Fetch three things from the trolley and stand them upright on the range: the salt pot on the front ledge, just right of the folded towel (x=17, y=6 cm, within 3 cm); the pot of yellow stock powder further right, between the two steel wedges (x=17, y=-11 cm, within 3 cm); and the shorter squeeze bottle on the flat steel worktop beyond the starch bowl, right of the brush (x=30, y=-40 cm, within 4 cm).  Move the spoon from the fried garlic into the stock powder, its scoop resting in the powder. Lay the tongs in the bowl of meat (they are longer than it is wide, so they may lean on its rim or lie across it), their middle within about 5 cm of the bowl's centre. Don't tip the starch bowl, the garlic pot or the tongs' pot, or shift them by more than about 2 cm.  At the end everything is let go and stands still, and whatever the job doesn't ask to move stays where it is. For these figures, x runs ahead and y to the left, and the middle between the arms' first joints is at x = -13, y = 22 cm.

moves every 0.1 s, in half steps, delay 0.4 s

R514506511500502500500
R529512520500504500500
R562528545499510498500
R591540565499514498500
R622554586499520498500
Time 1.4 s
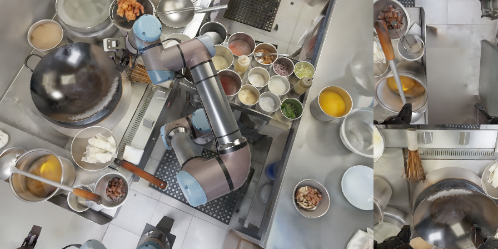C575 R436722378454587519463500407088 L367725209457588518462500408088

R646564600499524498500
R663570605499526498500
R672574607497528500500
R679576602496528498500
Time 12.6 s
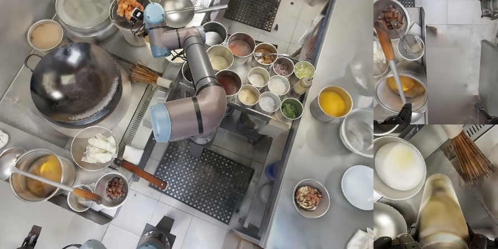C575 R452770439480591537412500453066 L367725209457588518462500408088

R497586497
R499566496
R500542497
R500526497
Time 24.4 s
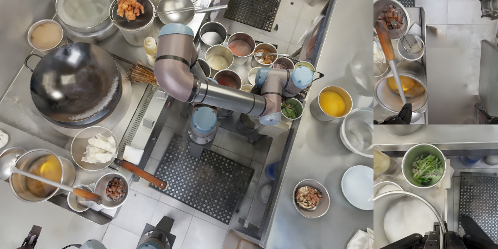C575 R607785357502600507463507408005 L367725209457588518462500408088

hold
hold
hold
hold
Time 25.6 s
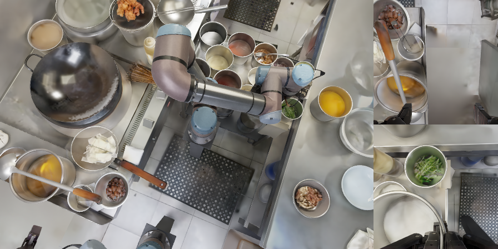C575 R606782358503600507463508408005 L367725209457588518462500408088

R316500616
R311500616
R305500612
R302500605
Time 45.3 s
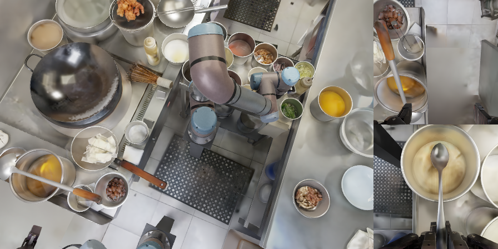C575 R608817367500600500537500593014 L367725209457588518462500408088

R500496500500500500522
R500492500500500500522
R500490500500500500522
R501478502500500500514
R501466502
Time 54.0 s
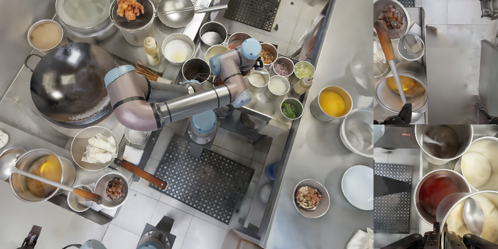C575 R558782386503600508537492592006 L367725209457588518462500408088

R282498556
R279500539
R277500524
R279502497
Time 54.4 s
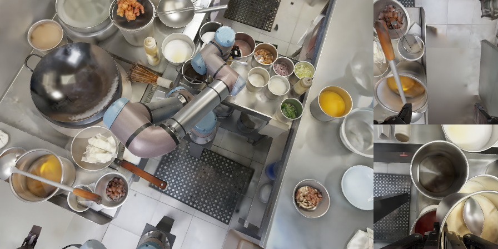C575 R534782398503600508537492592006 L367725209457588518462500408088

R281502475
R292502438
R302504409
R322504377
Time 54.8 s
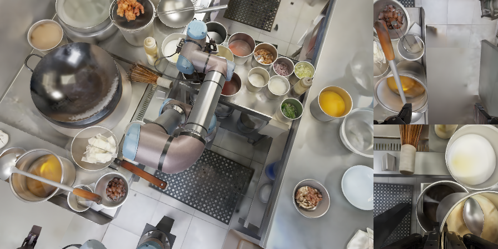C575 R508781403503600508537492592006 L367725209457588518462500408088

R340504352
R362506331
R378508316
R390508308
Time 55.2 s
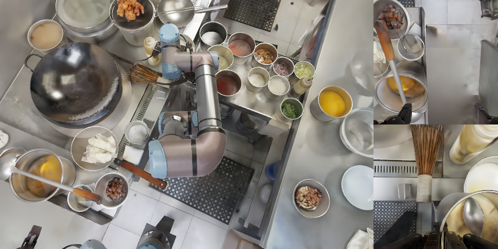C575 R482782398503600508537492592006 L367725209457588518462500408088

R397508308
R411522325
R424536343
R445574382
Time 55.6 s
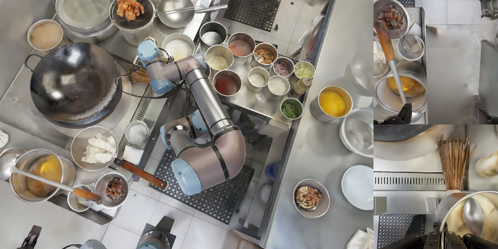C575 R463782379503600508537492592006 L367725209457588518462500408088

R460606416
R477624449
R487632472
R496620485
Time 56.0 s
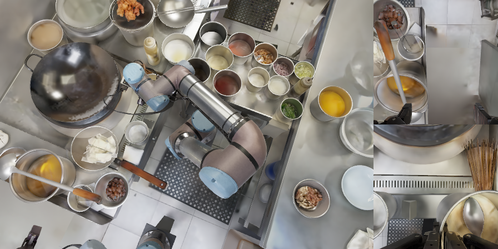C575 R452784357503600508537492592006 L367725209457588518462500408088

R499606493
R502582496
R503562497
R503542497
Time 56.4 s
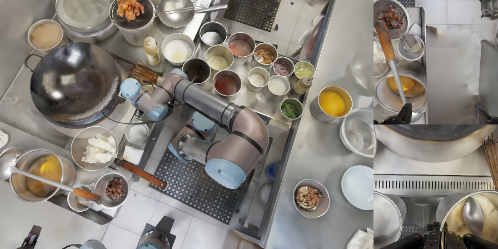C575 R448798350503600508537492592006 L367725209457588518462500408088

R502526499
R502514499
R502508499
R503504500
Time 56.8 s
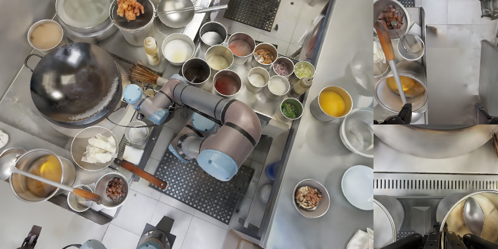C575 R448808349503600508537492592006 L367725209457588518462500408088

hold
hold
R501500502500500500528
R501496502500500500528
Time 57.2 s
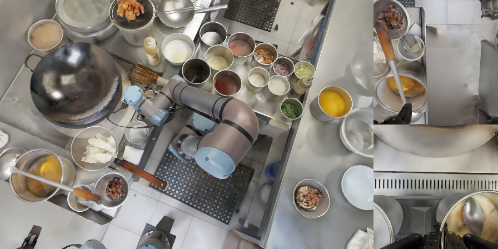C575 R448810349503600508537492592006 L367725209457588518462500408088

R500494500500500500528
R500492500500500500528
R500478500500500500518
R498466501
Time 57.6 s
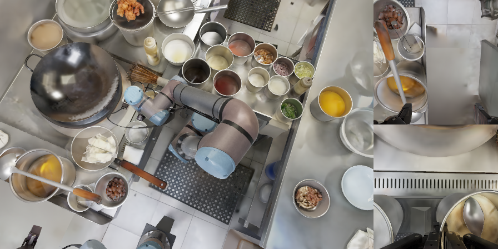C575 R448811349503600508537492592006 L367725209457588518462500408088

R498430501
R500398503
R506366511
R511344517
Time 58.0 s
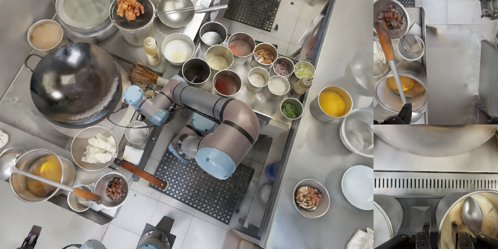C575 R448810349503600508537492592034 L367725209457588518462500408088

R519346523
R521354526
R520382525
R518406522
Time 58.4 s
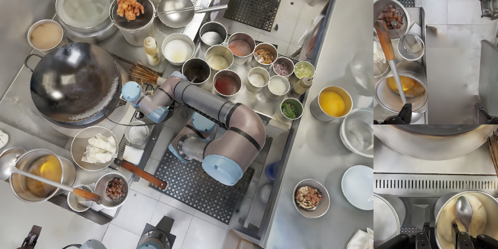C575 R448799350503600508537492592034 L367725209457588518462500408088

R511438514
R509460508
R505478503
R503488500
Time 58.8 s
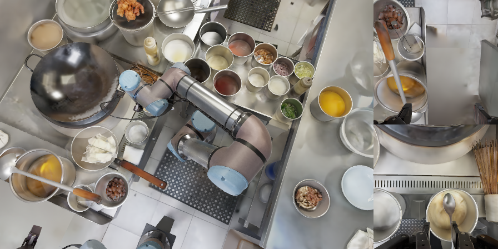C575 R450782353503600508537492592034 L367725209457588518462500408088

R500494500
R499496498
hold
hold
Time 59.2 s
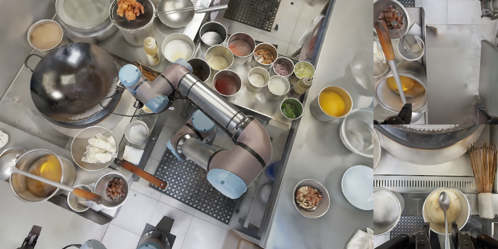C575 R451776354503600508537492592034 L367725209457588518462500408088

hold
hold
hold
L507518505506496495460
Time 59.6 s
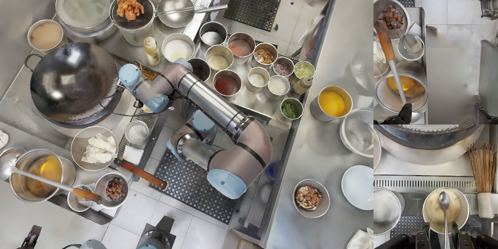C575 R451776354503600508537492592034 L367725209457588518462500408088

L512536511512492490460
L526576523524480478460
L539610532534470469490
L551648541545460461465
L560674549553452454481
L566690552559448452500
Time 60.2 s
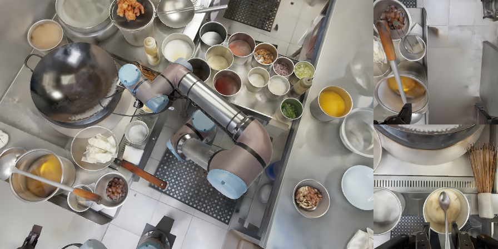C575 R451776354503600508537492592034 L368726209458589520463503407084

L568700555562446449500
L571702558564446445500
L574702559565446444500
L572694560566452441500
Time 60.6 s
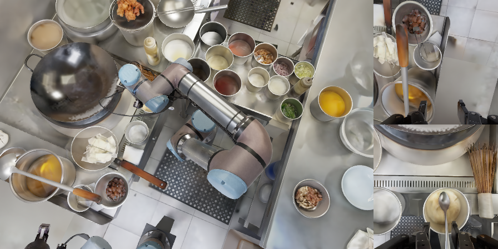C575 R451775354503600508537492592034 L373742214468590529479524405047

L571682558566456441500
L564656553561466448500
L559632547555472453500
L549600538544482462500
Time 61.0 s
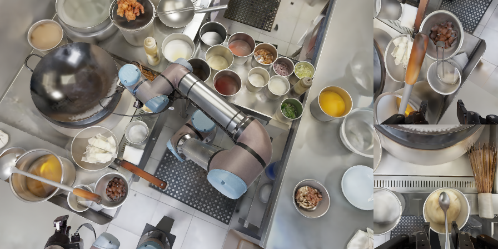C575 R451776354503600508537492592034 L381767221479586547508550414045

L538574528536488471500
L525546518523492481500
L516528510514496489500
L509514505508498494500
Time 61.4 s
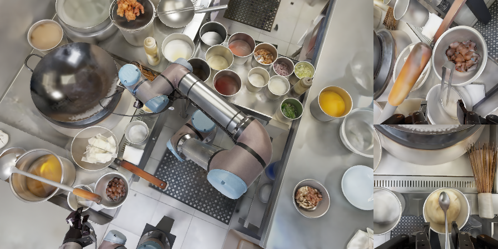C575 R451776354503600508537492592034 L388787228488575565534565432045

L505508503
L503504500
hold
hold
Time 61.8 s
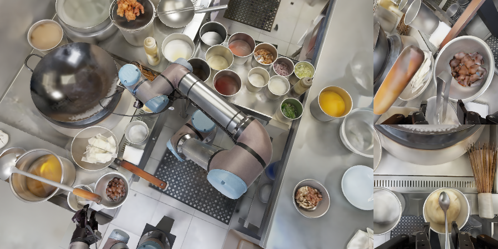C575 R451776354503600508537492592034 L391794231492568573543569441045

hold
hold
hold
L498510510
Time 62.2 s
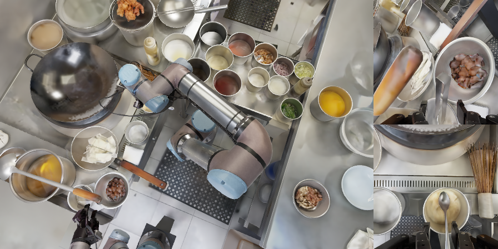C575 R451776354503600508537492592034 L392795231492567574543569442045

L498520520
L496536537
L496550549
L496556558
L495558563
L496552555
L496544549
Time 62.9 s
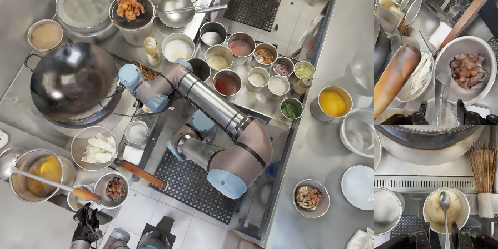C575 R451776354503600508537492592034 L392797233492567574543569442045

L498530533
L499518521
L499510511
L499504506
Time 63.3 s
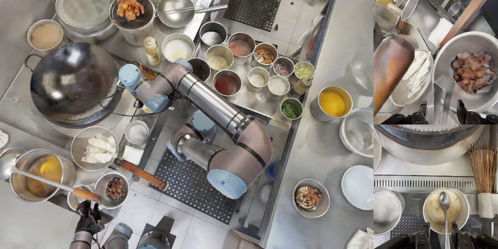C575 R451776354503600508537492592034 L391803240492567574543569442045

L500502503
hold
hold
hold
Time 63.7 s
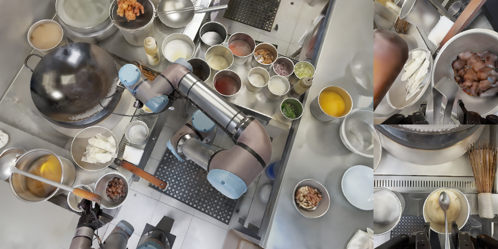C575 R451776354503600508537492592034 L391806243492567574543569442045

hold
L500500500500500500460
L500500500500500500460
L500500500500500500460
hold
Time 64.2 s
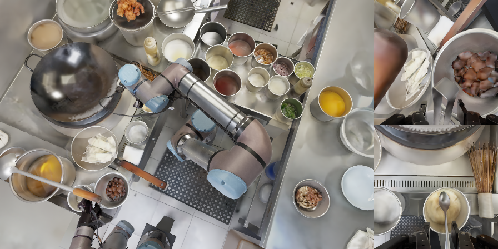C575 R451776354503600508537492592034 L391807243492567574543569442045

L500498500500500500462
L499498498500500500478
L499498498500500500478
L499498498500500500478
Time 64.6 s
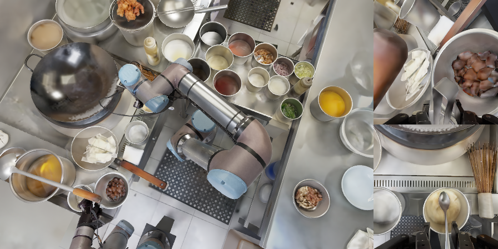C575 R451776354503600508537492592034 L391807243492567574543569442030

hold
hold
L504492486501504507490
L507484474503508513490
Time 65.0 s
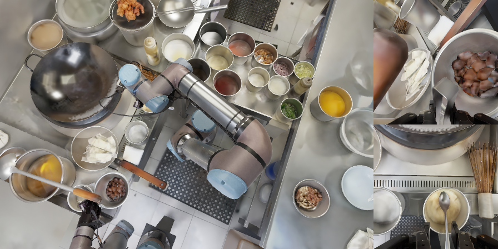C575 R451776354503600508537492592034 L391806243492567574543569442022

L515472455500520526490
L522462441498530535490
L526460440492544548490
L530460442487554557490
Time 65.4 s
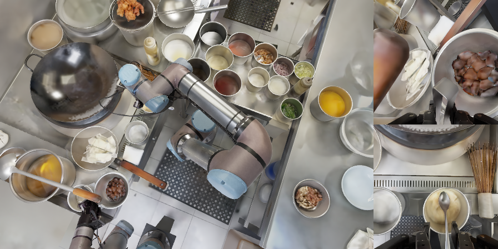C575 R451776354503600508537492592034 L391806243492567574543569442022

L532466453482562561490
L529472463478566565490
L527482473476570566490
L523488481476570566490
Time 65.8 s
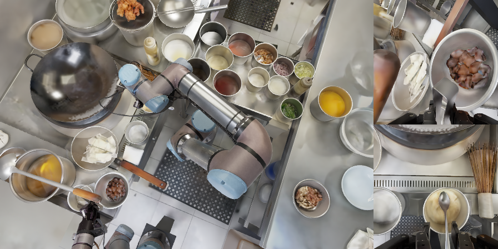C575 R451776354503600508537492592034 L393802237491566575526574438022

L520496489479570563490
L518500493480568560490
L513504497483562552490
L510506500485554545490
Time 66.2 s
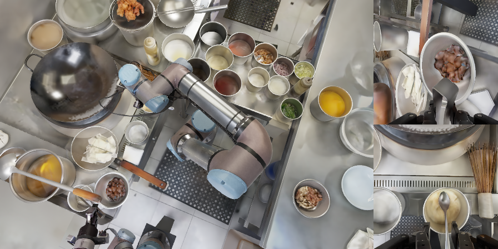C575 R451776354503600508537492592034 L396798232493570571488570430022

L507508502491544536490
L505508503493534529490
L504506502495522519490
L503504500496514511490
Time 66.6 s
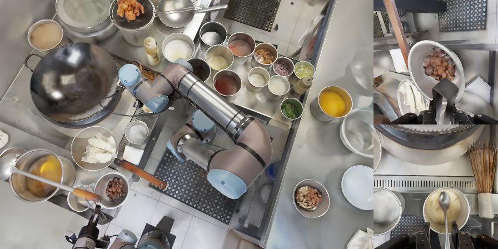C575 R451776354503600508537492592034 L398798231494574567452557433022

L503504500498508507490
hold
hold
hold
